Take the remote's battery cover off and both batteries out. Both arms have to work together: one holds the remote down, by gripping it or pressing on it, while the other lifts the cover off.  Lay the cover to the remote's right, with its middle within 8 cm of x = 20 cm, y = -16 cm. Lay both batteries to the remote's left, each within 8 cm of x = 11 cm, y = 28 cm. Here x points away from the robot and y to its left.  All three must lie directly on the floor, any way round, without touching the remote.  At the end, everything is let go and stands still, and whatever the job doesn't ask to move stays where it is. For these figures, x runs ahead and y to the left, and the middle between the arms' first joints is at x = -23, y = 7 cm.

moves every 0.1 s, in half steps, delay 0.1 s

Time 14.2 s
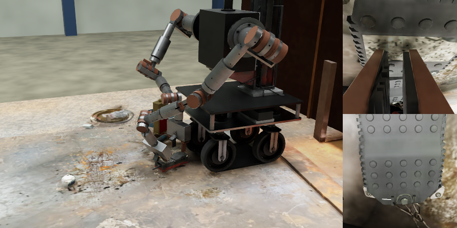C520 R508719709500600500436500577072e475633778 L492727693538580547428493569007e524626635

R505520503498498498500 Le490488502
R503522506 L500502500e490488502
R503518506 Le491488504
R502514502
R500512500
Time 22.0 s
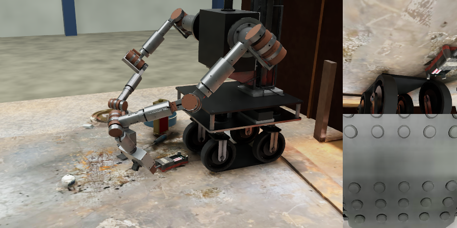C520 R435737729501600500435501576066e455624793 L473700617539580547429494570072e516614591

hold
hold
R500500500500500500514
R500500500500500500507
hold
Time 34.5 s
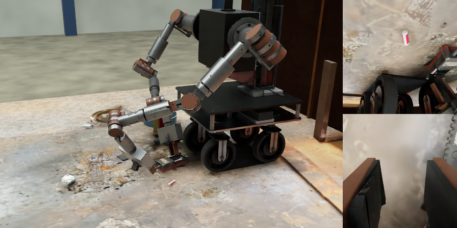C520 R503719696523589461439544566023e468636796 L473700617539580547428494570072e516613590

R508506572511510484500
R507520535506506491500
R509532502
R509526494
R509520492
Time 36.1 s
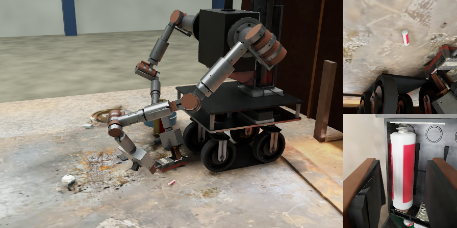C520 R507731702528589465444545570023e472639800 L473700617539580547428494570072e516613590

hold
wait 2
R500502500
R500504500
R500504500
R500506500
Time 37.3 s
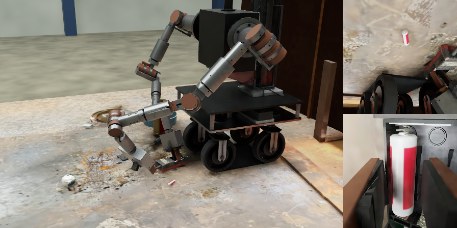C520 R507732701528589464445546570018e473640799 L473700617539580547428494570072e516613590

hold
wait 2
R500502502500500502493
R500502502500500502493
R498502502500500500495
R500502502
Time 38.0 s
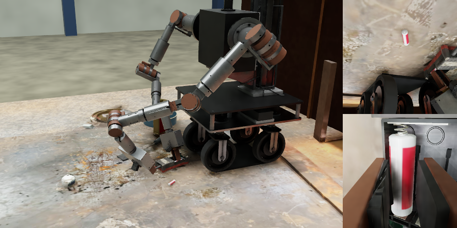C520 R507732701528589464445545570014e473640799 L473700617539580547428494570072e516613590

hold
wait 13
R498494500
R498488502
R495476505
R495466505
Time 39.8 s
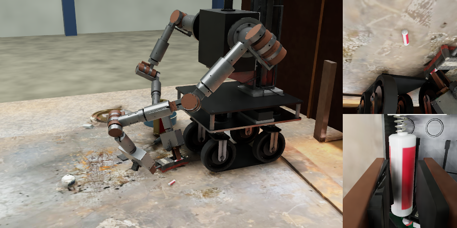C520 R507729703528589464445545570014e471639800 L473700617539580547428494570072e516613590

R494466503
R498468500
R500480498
R498494498
hold
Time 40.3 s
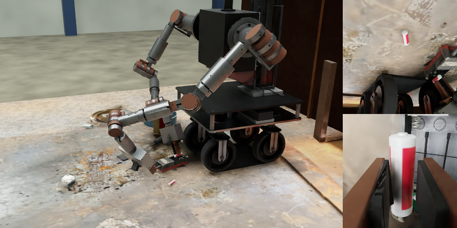C520 R507723703528589464445545570014e469638801 L473700617539580547428494570072e516613590

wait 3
R495500485498498502500
R489500472495496505500
R483498452492494510500
R478498439490492514500
R475498433491492516500
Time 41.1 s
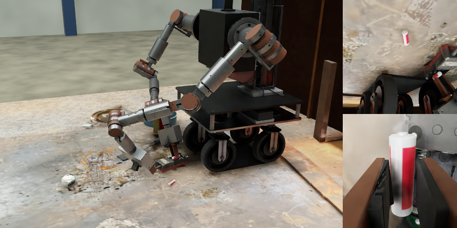C520 R503724694523589461438544565014e470637796 L473700617539580547428494570072e516613590

R475498431491492516500
R475498431489490516500
R475496431488490514500
R475498431490492514500
R477498431491492516500
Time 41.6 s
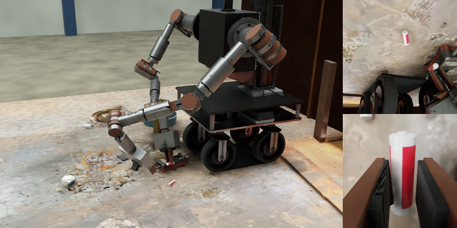C520 R495724676513588454426540555014e473634782 L473700617539580547428494570072e516613590

R477498431489490516500
R477498431489490516500
R485514440492494512500
R490530447495496507500
R499534464
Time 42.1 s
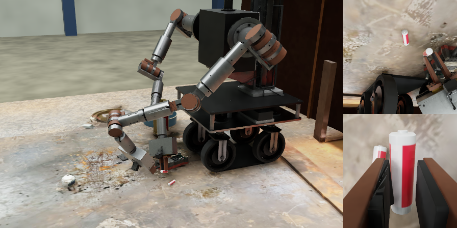C520 R489727659505585447417533545013e481629767 L473700617539580547428494570072e516613590

R502536479
R503526485
R506520491
R504514491
R505510493
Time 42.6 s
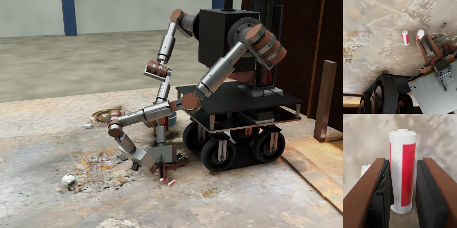C520 R489734655505585447417533545013e492625756 L473700617539580547428494570072e516613590

R503504495
R506500499
hold
hold
R500500500500500500509
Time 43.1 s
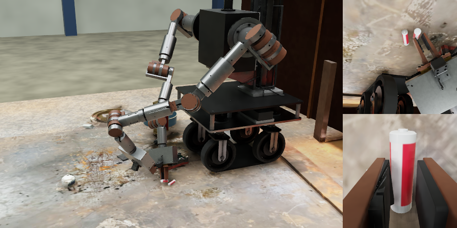C520 R490734654505584447418534545013e494623752 L473700617539580547428494570072e516613590

R500500500500500500509
hold
hold
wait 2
R498478509
R497456517
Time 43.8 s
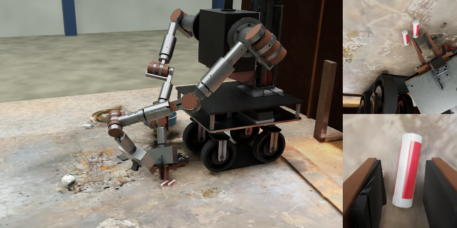C520 R490732653506584446420536547022e491624756 L473700617539580547428494570072e516613590

R500446533501494504500e415534587
R495440536501494504500
R489444529
R492448522
R493458518
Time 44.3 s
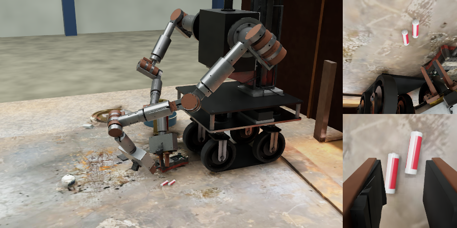C520 R490717661506584447418535545022e475629771 L473700617539580547428494570072e516613590

R494468513
R498478511
R497482507
R498490502
hold
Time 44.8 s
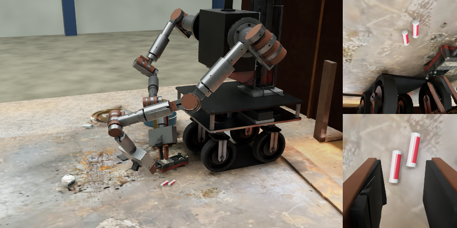C520 R489711663506584447418534545022e470628776 L473700617539580547428494570072e516613590

hold
hold
hold
hold
hold
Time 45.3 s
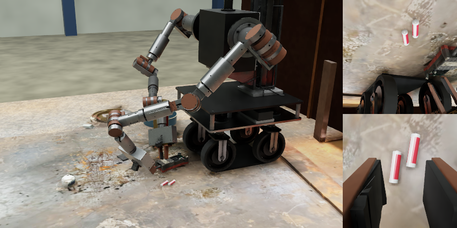C520 R489711663506584447418534545022e470628776 L473700617539580547428494570072e516613590

hold
hold
hold
hold
hold
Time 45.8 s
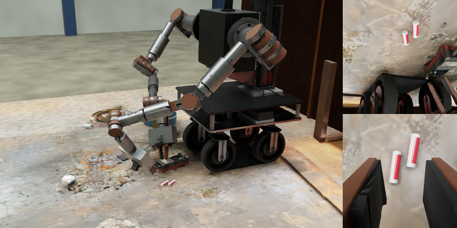C520 R489711663506584447418534545022e470628776 L473700617539580547428494570072e516613590

hold
hold
hold
hold
hold
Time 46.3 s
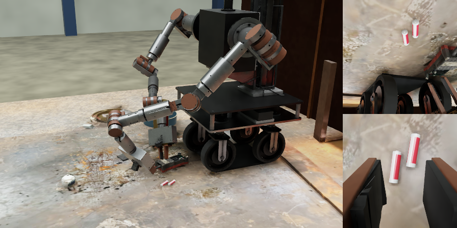C520 R489711663506584447418534545022e470628776 L473700617539580547428494570072e516613590

done
